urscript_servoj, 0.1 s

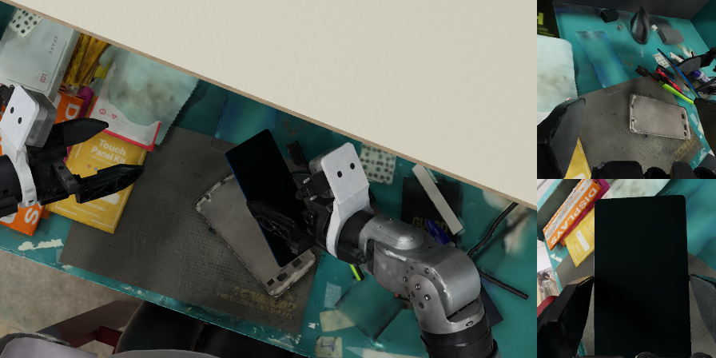R joints -31 -30 21 -16 68 66 6, 236 20 104, 17 81 -55, 72 -49 -49, 68. L joints 23 59 34 -25 -77 50 -31, 215 195 154, 61 -65 -46, -43 -76 49, 80. Camera 132 -7 891, 14 5 -99, 34 -94 0
servoj([-0.5386, -0.5292, 0.3752, -0.2810, 1.1842, 1.1546, 0.1096]) # right
rq_move(42) # right
servoj([0.4069, 1.0279, 0.5944, -0.4432, -1.3475, 0.8658, -0.5403]) # left
rq_move(3) # left

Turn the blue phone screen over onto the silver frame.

servoj([-0.6060, -0.5140, 0.4574, -0.3273, 1.1295, 1.2415, -0.0269]) # right
rq_move(83) # right
servoj([0.4548, 1.0918, 0.6644, -0.4233, -1.1962, 0.8257, -0.6058]) # left
rq_move(0) # left
